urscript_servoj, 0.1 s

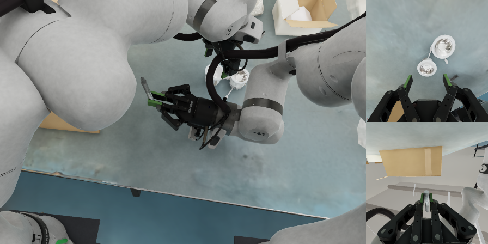R joints -10 25 25 -147 109 101 8, 380 60 158, 13 99 4, -99 13 0, 15. L joints -33 39 -4 -89 3 127 17, 565 -110 89, -1 1 -100, -80 -60 0, 83. Camera 0 0 850, 42 -3 -91, 10 -99 8
servoj([-0.1687, 0.4298, 0.4358, -2.5602, 1.9100, 1.7663, 0.1473]) # right
rq_move(211) # right
servoj([-0.5805, 0.6825, -0.0697, -1.5504, 0.0579, 2.2208, 0.2982]) # left
rq_move(8) # left

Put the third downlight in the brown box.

rq_move(255) # right
servoj([-0.5692, 0.6872, -0.0782, -1.5461, 0.0618, 2.2286, 0.2933]) # left
rq_move(9) # left
